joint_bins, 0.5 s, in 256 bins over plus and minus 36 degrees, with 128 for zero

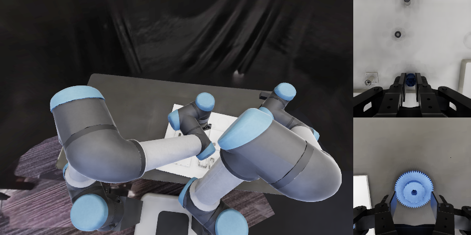R joints -216 -72 115 -133 -90 -26, 499 -443 54, 0 0 -100, -17 -98 0, 45. L joints -235 -66 109 -133 -90 -48, 430 -130 34, -1 0 -100, -13 -99 0, 12. Camera 40 -42 951, 44 3 -90, 10 -100 2

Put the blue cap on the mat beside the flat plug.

128 128 128 128 128 128 136 131 121 130 133 129 131 0
